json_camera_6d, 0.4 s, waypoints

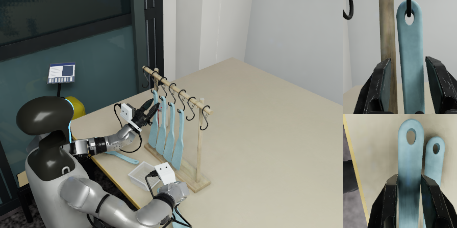R -21 295 1157, -25 36 90, 90 -24 35, 20. L -65 -43 1303, 65 -76 11, 63 45 -63, 32. Camera 957, 0 -82 -57
{"right": {"position": [-0.021, 0.295, 1.157], "rotation": [-0.343, -0.901, 0.267, 0.904, -0.240, 0.353], "gripper": 0.020}, "left": {"position": [-0.065, -0.043, 1.303], "rotation": [-0.431, -0.479, -0.765, 0.630, 0.448, -0.635], "gripper": 0.032}}

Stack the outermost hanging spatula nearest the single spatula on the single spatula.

{"right": {"position": [-0.021, 0.300, 1.157], "rotation": [-0.346, -0.896, 0.277, 0.904, -0.239, 0.355], "gripper": 0.000}, "left": {"position": [-0.063, -0.043, 1.300], "rotation": [-0.440, -0.482, -0.758, 0.616, 0.452, -0.645], "gripper": 0.033}}
